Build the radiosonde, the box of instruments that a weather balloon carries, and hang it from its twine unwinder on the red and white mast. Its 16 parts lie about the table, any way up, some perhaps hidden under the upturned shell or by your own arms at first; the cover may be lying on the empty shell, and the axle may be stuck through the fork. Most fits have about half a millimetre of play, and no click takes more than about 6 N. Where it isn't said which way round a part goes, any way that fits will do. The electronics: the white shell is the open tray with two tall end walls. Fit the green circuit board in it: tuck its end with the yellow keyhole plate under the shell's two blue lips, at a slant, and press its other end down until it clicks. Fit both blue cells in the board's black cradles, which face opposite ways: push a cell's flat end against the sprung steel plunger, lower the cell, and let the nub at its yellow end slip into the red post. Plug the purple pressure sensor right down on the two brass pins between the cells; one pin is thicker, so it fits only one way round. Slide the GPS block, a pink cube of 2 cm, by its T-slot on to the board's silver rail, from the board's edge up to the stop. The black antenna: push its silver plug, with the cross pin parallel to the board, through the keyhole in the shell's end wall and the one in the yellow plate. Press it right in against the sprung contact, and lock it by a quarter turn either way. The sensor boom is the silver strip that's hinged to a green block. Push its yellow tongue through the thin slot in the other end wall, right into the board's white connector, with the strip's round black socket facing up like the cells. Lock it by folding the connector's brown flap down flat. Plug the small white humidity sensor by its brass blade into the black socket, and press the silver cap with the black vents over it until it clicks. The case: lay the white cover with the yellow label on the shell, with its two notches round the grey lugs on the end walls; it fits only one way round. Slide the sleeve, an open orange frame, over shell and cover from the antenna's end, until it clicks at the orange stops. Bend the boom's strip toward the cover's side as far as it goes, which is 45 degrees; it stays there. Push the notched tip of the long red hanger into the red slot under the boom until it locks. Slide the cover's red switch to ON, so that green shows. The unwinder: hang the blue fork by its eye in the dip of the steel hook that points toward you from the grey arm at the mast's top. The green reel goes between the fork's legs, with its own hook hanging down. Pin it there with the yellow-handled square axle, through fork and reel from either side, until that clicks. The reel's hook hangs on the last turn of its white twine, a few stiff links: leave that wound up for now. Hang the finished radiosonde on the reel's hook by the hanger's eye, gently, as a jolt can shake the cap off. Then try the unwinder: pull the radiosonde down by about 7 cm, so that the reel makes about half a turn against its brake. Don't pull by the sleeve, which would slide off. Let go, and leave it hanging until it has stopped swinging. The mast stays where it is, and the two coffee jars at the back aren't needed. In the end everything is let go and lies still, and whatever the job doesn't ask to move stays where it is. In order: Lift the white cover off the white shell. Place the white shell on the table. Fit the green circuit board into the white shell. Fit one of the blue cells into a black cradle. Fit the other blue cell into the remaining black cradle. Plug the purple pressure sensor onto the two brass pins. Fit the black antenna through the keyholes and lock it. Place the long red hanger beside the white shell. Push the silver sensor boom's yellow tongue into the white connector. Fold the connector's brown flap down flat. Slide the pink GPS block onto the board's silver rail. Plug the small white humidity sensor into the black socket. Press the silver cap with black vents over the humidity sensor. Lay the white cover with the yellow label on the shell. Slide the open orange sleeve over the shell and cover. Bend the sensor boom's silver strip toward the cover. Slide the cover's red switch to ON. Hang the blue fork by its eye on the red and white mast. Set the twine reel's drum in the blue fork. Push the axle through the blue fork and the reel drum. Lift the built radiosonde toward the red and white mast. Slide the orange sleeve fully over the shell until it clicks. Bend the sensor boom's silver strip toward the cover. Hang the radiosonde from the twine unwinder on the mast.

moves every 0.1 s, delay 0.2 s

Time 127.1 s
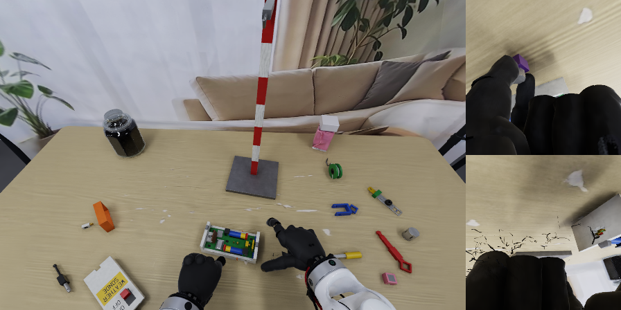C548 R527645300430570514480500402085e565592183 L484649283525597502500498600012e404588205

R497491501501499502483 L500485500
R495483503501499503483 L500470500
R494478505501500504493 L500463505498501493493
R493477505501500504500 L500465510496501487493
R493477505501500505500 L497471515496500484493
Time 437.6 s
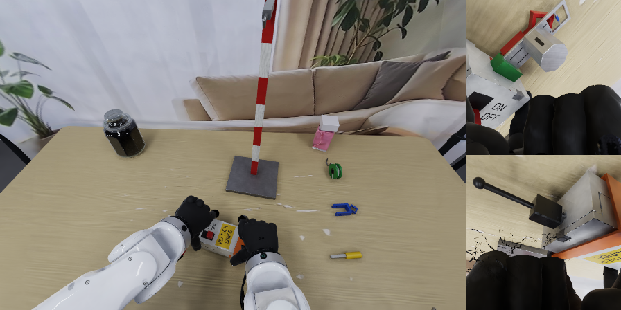C548 R508644304456587524466509406071e564596198 L473644315498600501531499595067e404587223

R484501498 L508501494
R485501498499497501490 L509501494499502498490
R487501497499497501490 L509502494498502498490
R489501496499497501490 L510502493498502498460
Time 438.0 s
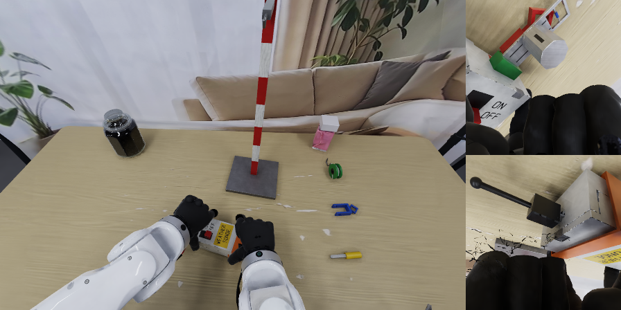C548 R507644305457587524466509406071e563596199 L472644316497600502530499595065e404587223

R489501496499498501490 L510501493499502498460
R489501496499498501490 L510501493499503498460
R489501496499497502490 L510501493499503498490
R490501496499497502490 L510502493498502498490
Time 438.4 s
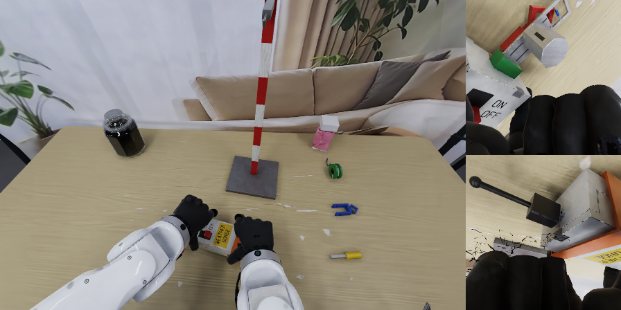C548 R506644305457587524466509406070e562597199 L472644316498600502530499595064e404587223

R490501496499497501490 L510502493498502499490
R491501496 L510502493498502499490
R491501496 L510502493499503498490
R491501496 L510502493499503498490
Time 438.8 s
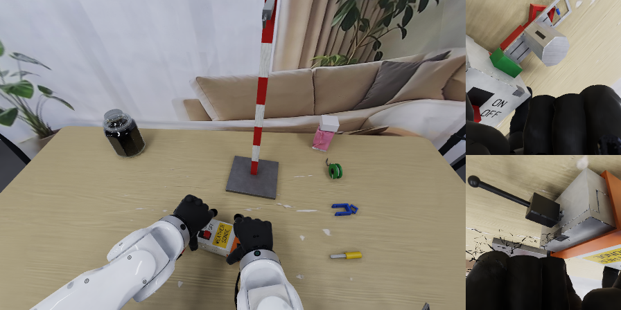C548 R506644305456587524467509406070e562597199 L472644316498600501530499595063e404587223

R491501496 L509502493499503499490
R491501496 L509502492498502499490
R491501496 L509502492498502499490
R489501493500496504490 L509502493498502499490
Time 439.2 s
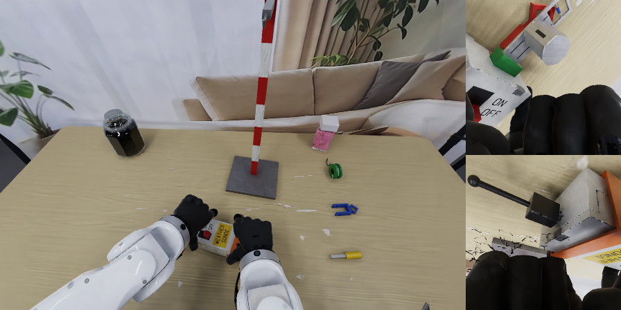C548 R506644305457587524467509406070e562597199 L472644316498600502530499595062e404587223

R487501491500494506490 L510502493499502498490
R486501493500494505490 L510502493499503498490
R485501495499496502490 L509502493499502499460
R485500496 L508502493498502499460
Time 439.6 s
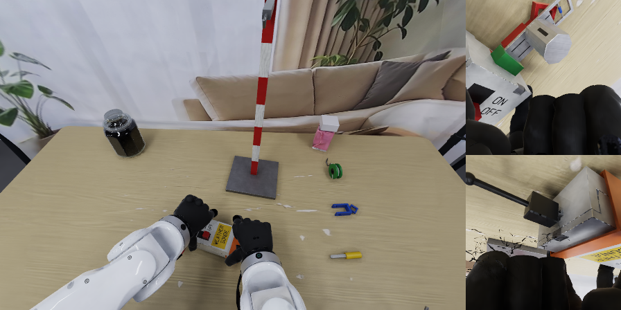C548 R505644305453585523469509405070e563596199 L473644316498600502531499595059e404587223

R483500497499498502490 L508502493498502499460
R481500497499498502490 L509502493498502498460
R481500497499497502490 L510502493499502498490
R485500496499497502490 L510502493499503498490
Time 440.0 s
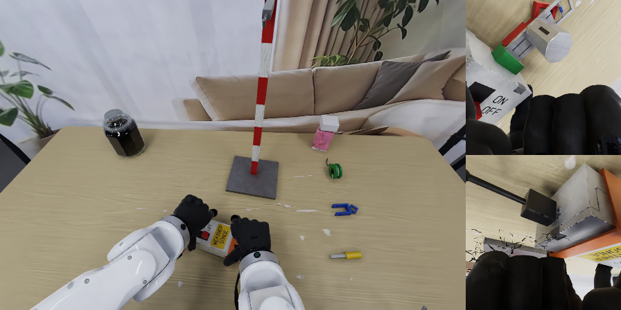C548 R503644305452585523469509405070e562597199 L472644316497600502530499595058e404587223

R486500495499496501490 L510502493499503498490
R486500493499496501490 L510502492498502498490
R488499494499496502490 L510502492498502498490
R488499494499497502490 L510502492498502499490
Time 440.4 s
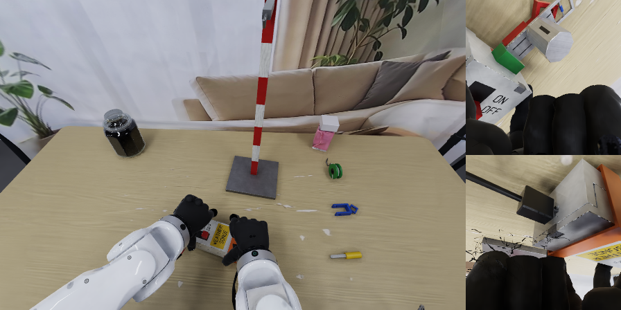C548 R503644306452585523469508405069e562597200 L472643316498600502531499595058e404587223

R488499494499497502490 L510502493498502499490
R489500494500497501490 L510502493499502498490
R489500495500497501490 L510502493499503498490
R489500495499497502490 L509502493499503498490
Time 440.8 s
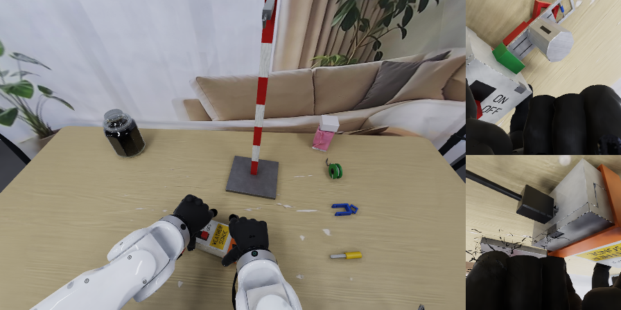C548 R502644305452585523469508405069e562597200 L472643316497600501530499595057e404587223

R489499495499498502490 L509502493498502499490
R489499495 L509502493
R489499495 L509502493499502498490
R490500495 L509502493499502498490
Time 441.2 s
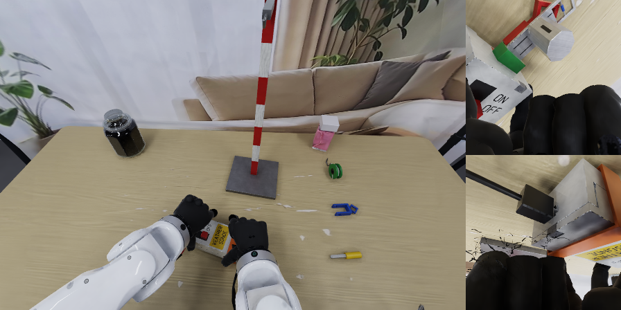C548 R502644305452585523470508405069e562597199 L472643316497600501531499595056e404587223

R490500495 L509502493499502498490
R490499495 L509502493498502499490
R490499495 L509502493498502499490
R495499494 L509502493499502498490
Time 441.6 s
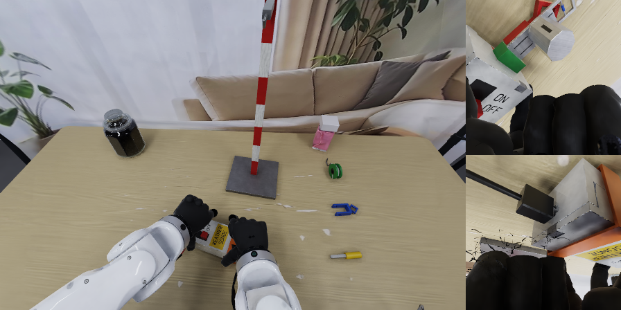C548 R502644305452585523470508405069e562597199 L472643316498600502531499595056e404587223

R500499493 L509502493499502498490
R505499493 L509502494
R507498494 L506502495
R507498496500498500529 L504502497
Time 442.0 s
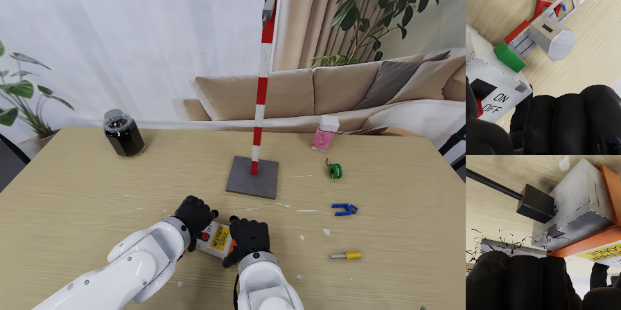C548 R503644304451584522470507405069e563596199 L474644315499600501531499595055e404587223

R506499497500499500529 L501502498
R505499498501500500523 L500502499
R506500499 L500502499
R505500499 L499502499
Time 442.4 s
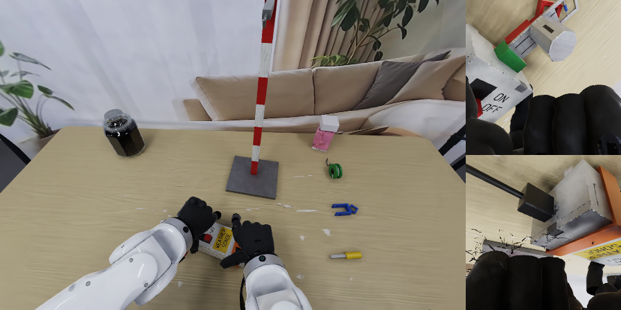C548 R504643302450584521472507404090e565596197 L475644314500600501532499595055e404587223

R505500500 L499502499
R506498499
R507496498
R508492497 L500502499
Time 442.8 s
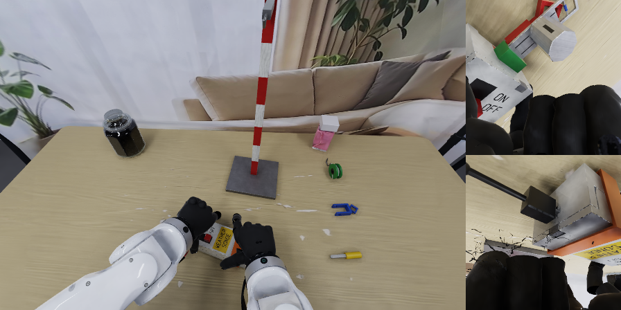C548 R505643302450584521472507404092e566595196 L475644314500600501532499595055e404587223

R509490497
R508493499 L499502499
R505498500 L499502499
R504501500
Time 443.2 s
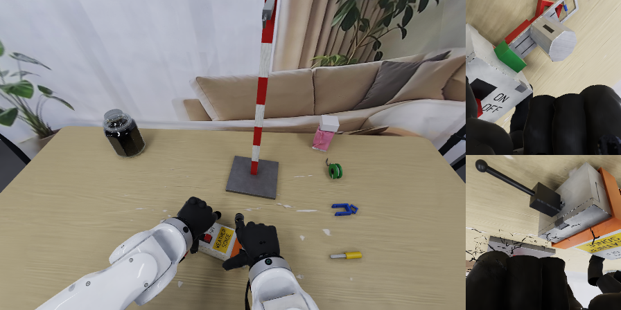C548 R507640301450584521472507404092e568595195 L475644314500600501532499595055e404587223

R504501500
R504501500
R504501500
R502500500 L500502499
hold
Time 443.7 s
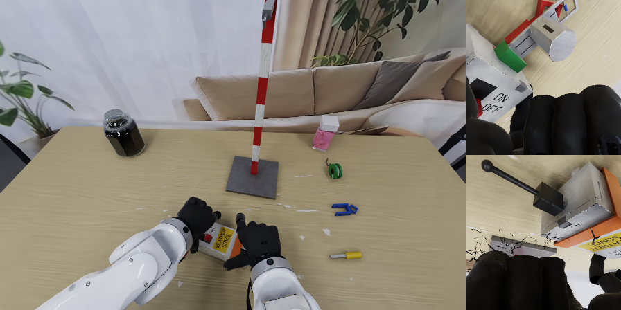C548 R507640300450584521472507404092e568594195 L475644314500600501532499595055e404587223

L499502499
L499502499
R504502497502502496500 L500502499
R507503495504504492500 L500502499
R504505492504503493500
R500504494502501497500 L499502499
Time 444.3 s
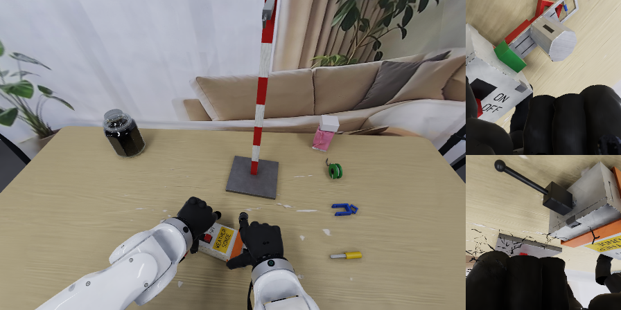C548 R510640301455586525470512405092e568594194 L475644314500600501532499595055e404587223

R501504495501502497500 L499502499
R503503496503503495500
R502504494503503494500
R502504494503502494500 L500502499
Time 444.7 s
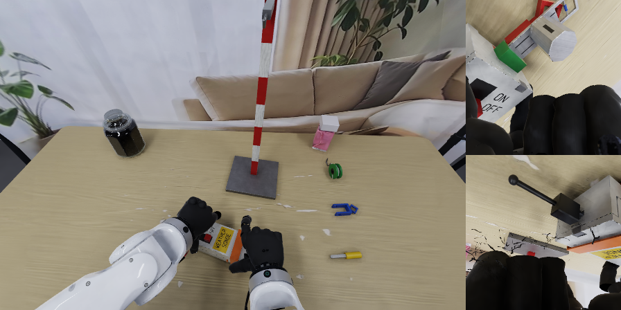C548 R512641299462587530467518407092e568594192 L475644314500600501532499595055e404587223

R500503495501501497500 L500502499
R499503497 L499502499
R499501499 L499502499
L499502499
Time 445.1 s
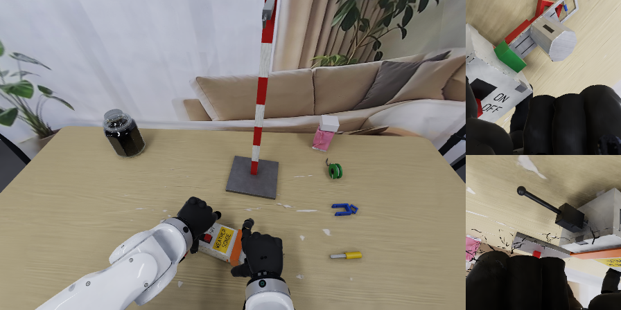C548 R513642297469589534466523409092e566594191 L475644314500600501532499595055e404587223

hold
L500502499
L500502499
L499502499
L499502499
R497505502500499499500 L499502499
R496509503500498497500
R496508505500498497500 L500502499
R497506505500498498500 L500502499
R498506505500498498500
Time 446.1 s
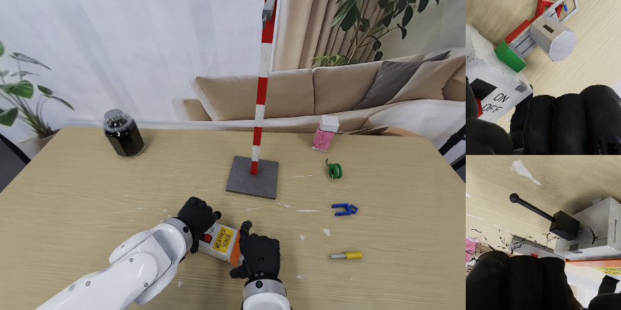C548 R512644297470589533467523408092e566594192 L475644314500600501532499595055e404587223

R498504504
R496501504501499500490
R494499504501499500490
R495499503
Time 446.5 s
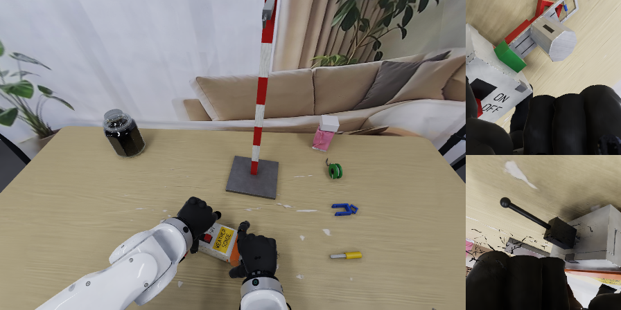C548 R511647298471590532470523408091e565595194 L475644314500600501532499595055e404587223

R497500501500500500460
R498500501500500500460
R499502500500500500460 L499502499
R499502499500500500460 L499502499
